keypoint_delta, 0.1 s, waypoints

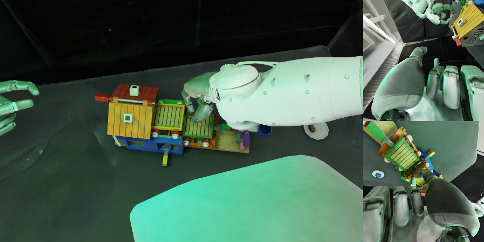R 29 635 308, -11 98 -16, 16 -14 -98, 13, tips -43 -83 195, -41 -104 195, -25 -78 97, -5 -81 92, 14 -86 82. L -304 487 270, 98 13 16, -20 56 81, 39, tips -49 71 197, -48 118 197, -27 76 99, -5 78 94, 13 84 84. Camera 799, 0 91 42, 100 0 0

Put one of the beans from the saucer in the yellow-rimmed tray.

R445516505502499490505504517t500500500m500500500 L500500500499503504501498497t500501500i500499500l500500500
